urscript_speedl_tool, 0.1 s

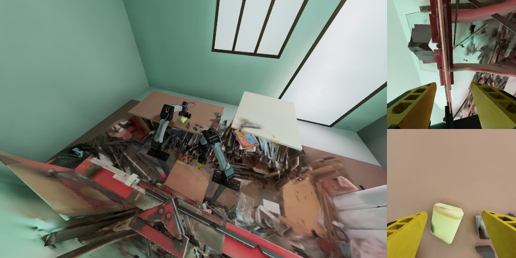R -99 925 1050, 11 87 47, 93 7 -36, 94. L 49 924 400, -44 19 -88, 9 98 17, 59. Camera 920, 0 74 67, 100 0 0

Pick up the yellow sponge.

speedl(in_tool([-0.133, -0.026, 0.070, 0.12, -0.03, 0.10]), a=5) # right
rq_move(0) # right
speedl(in_tool([-0.002, -0.008, 0.006, 0.08, 0.01, 0.07]), a=5) # left
rq_move(98) # left
